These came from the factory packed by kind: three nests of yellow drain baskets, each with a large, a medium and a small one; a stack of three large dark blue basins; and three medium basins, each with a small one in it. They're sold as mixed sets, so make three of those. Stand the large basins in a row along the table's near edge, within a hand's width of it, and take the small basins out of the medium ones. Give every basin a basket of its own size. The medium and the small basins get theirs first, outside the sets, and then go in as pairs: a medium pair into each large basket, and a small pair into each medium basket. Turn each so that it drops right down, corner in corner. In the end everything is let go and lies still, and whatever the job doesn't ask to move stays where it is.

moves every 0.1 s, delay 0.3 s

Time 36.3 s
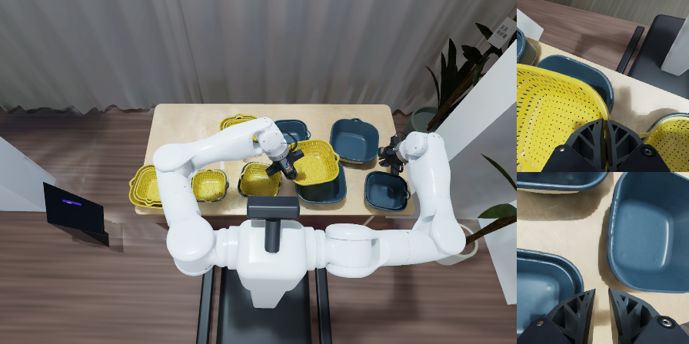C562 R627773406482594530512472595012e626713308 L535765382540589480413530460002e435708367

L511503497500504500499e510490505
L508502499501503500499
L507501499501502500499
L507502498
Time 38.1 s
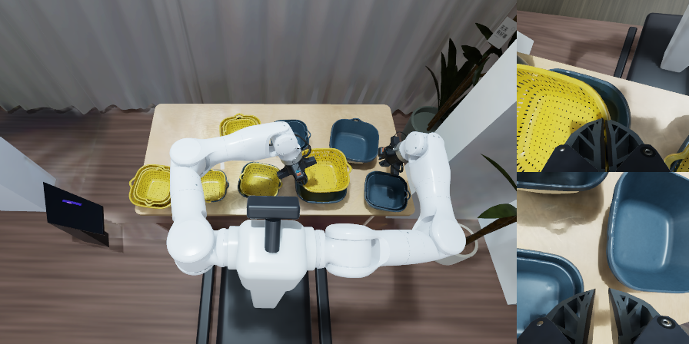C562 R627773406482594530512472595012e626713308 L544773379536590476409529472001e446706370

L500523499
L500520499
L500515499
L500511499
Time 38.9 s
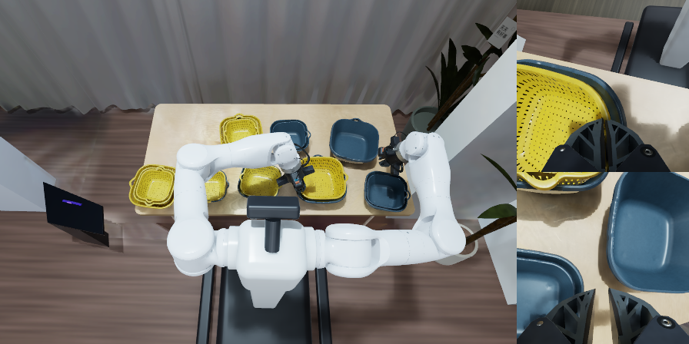C562 R627773406482594530512472595012e626713308 L544787378535590475408528474003e449712369

L489480518500492499500
L491488522500487499500
L492496524499483499500
L494499525499481499500
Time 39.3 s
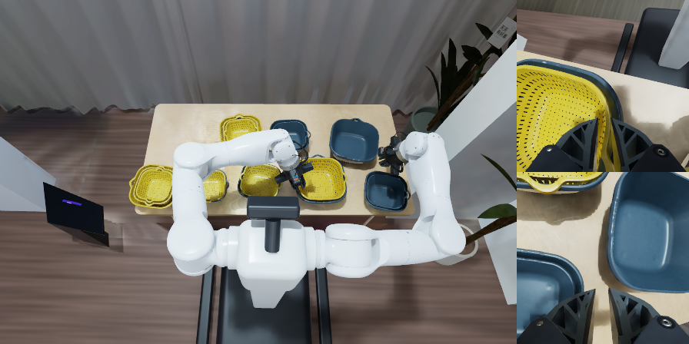C562 R627773406482594530512472595012e626713308 L543783380536590476409528471012e447711369

L493502525499481499500
L493503524499481499500
L493504525499481499500e493511495
L493503525499481498500e494512495
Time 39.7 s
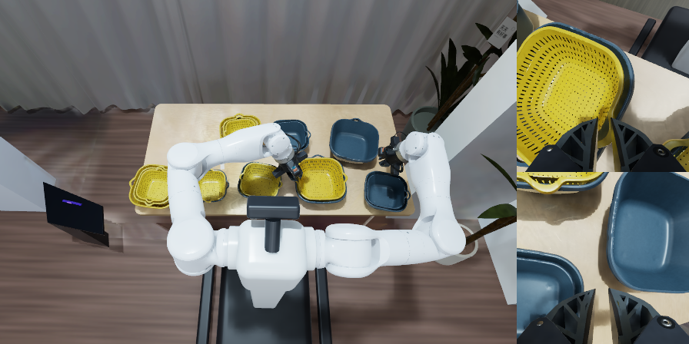C562 R627773406482594530512472595012e626713308 L541781390542590485419529450012e443710368

L494504525498481498500
L493504524498481499500
L494503525499481499500
L494503524499481498500
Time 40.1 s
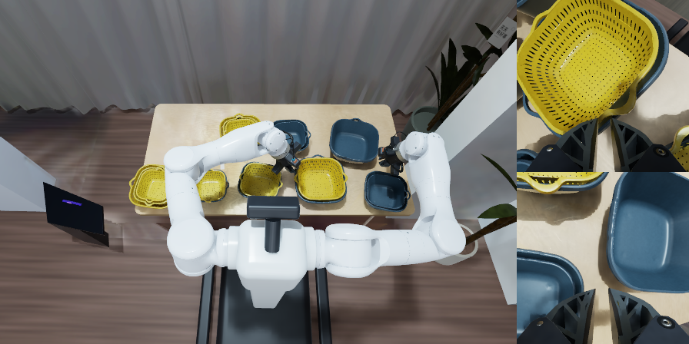C562 R627773406482594530512472595012e626713308 L539781401546589496436530429012e440713367

L493504524498481498500
L493504524498481499500
L494504525499481499500
L497503521499483498500
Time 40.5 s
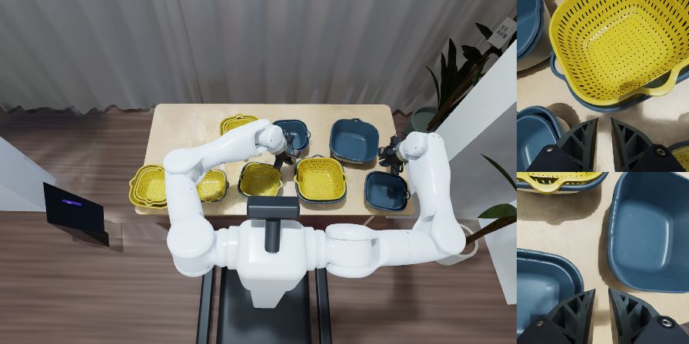C562 R627773406482594530512472595012e626713308 L537782412548588508459530414012e440716366

L498503512499490499500
L498503510499491499500
L497502513499490499500
L498502510499492499500
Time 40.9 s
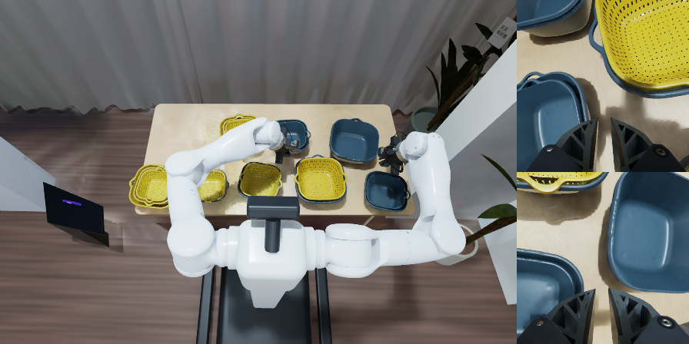C562 R627773406482594530512472595012e626713308 L535783421546587519483529406012e441719366

L499502508499493500500
L499502507499493500500
L499502507499494499500
L499502506499495499500
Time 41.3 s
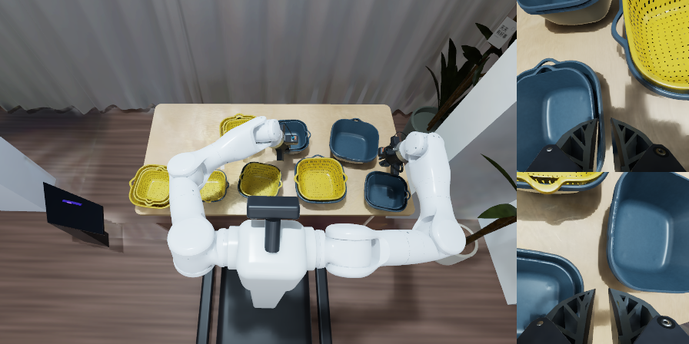C562 R627773406482594530512472595012e626713308 L534783426544587524495529404012e442720365

L498502506499494500500
L499502506500494500500
L500501504500496499500
hold
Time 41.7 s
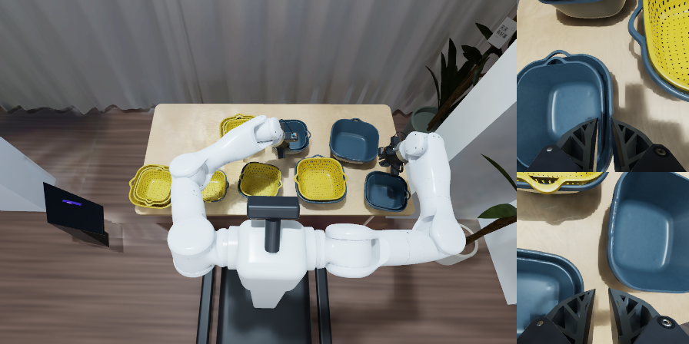C562 R627773406482594530512472595012e626713308 L534784429542587527503528404012e444721365

hold
L499502499
L499502499
hold
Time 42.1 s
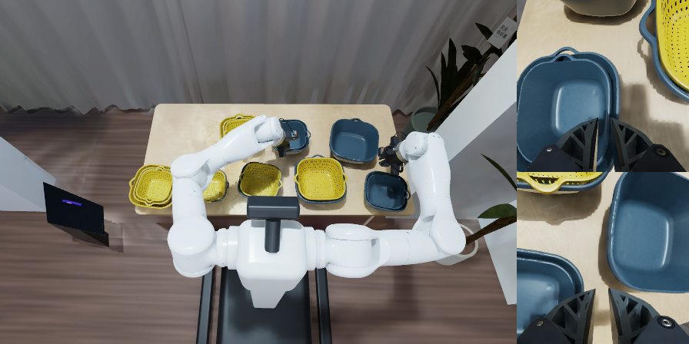C562 R627773406482594530512472595012e626713308 L534784431541587529508528404012e445722365

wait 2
L500506503500502500500
L501511505500504500500
L503514505
L505513504
L506511502
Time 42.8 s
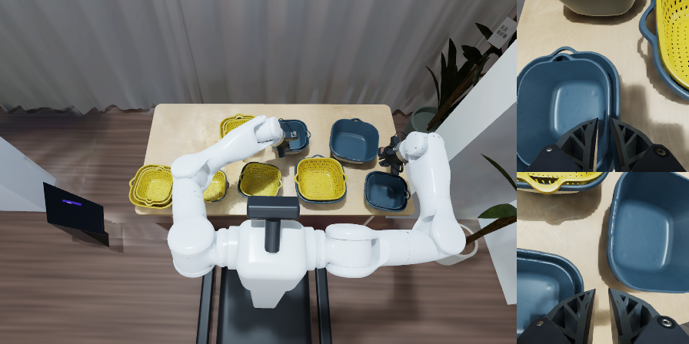C562 R627773406482594530512472595012e626713308 L534785431542586528506528404012e445723365

L504509500
Re502492500 L504509501
Re502491500 L505511502
R502499499 L504507501500500500488
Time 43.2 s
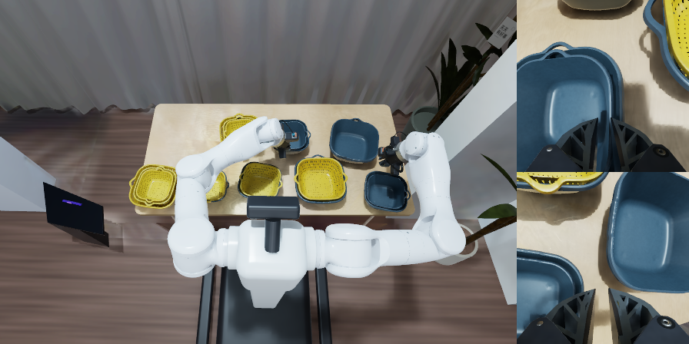C562 R627773406482594530512472595012e626713308 L535790433542586527505527404012e448724365

L502503500500500500488
R490502496500498499510
R481502494500495499510
R477503491500494499506 L501486500
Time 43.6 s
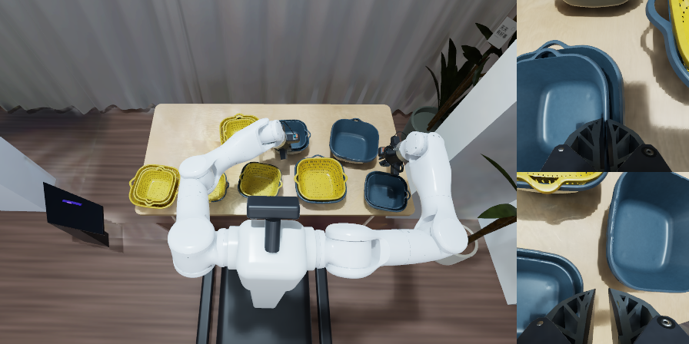C562 R627773406482594530511472595012e626711308 L536793433542586527505527404002e450724365

R478503491500494499500 L501471500
R486503493500496499500 L501471502
R487503495500497499500 L497471503
R486503494500496499500 L494467500
